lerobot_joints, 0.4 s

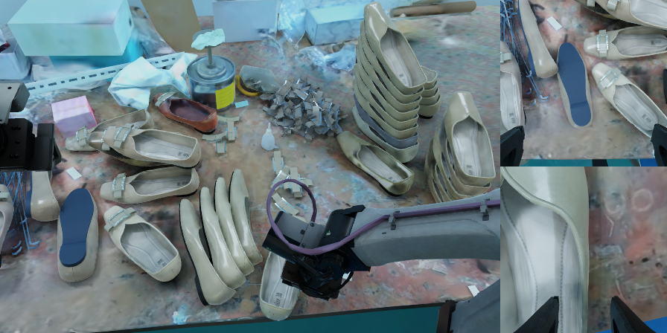R joints 60 89 44 -35 9 84, 156 -90 44, 21 6 -98, -40 -91 -15, 35. L joints 13 73 90 -79 5 12, 269 355 317, 48 2 -88, 0 -100 -2, 90. Camera -115 35 728, 64 -5 -77, -7 -100 0
{"right_j1.pos": 59.8, "right_j2.pos": 88.7, "right_j3.pos": 43.5, "right_j4.pos": -35.5, "right_j5.pos": 8.6, "right_j6.pos": 83.8, "right_grip.pos": 39, "left_j1.pos": 12.8, "left_j2.pos": 73.0, "left_j3.pos": 90.1, "left_j4.pos": -79.2, "left_j5.pos": 5.0, "left_j6.pos": 11.7, "left_grip.pos": 100}

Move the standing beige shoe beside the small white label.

{"right_j1.pos": 59.5, "right_j2.pos": 89.8, "right_j3.pos": 43.7, "right_j4.pos": -34.4, "right_j5.pos": 8.5, "right_j6.pos": 83.0, "right_grip.pos": 0, "left_j1.pos": 12.8, "left_j2.pos": 73.0, "left_j3.pos": 90.1, "left_j4.pos": -79.2, "left_j5.pos": 5.0, "left_j6.pos": 11.7, "left_grip.pos": 100}
